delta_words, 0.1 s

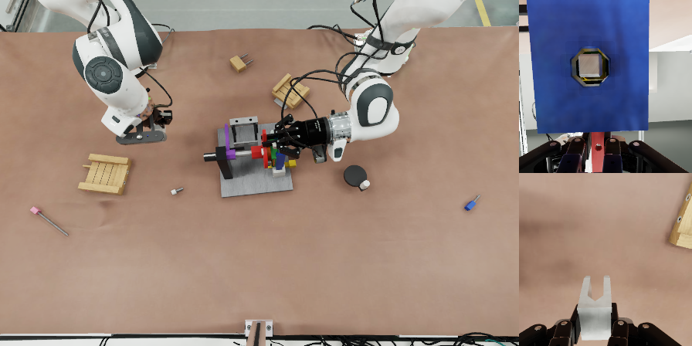R -345 768 448, -10 97 23, -99 -7 -13, 33. L 5 692 350, -99 8 -14, 14 -2 -99, 17. Camera 932, -2 94 34, 100 2 0

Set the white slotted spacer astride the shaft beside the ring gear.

R right 17 up 59 away 8 tipnear 1 cw 14 tipright 2 close 33 L right 0 tipaway 0 close 17
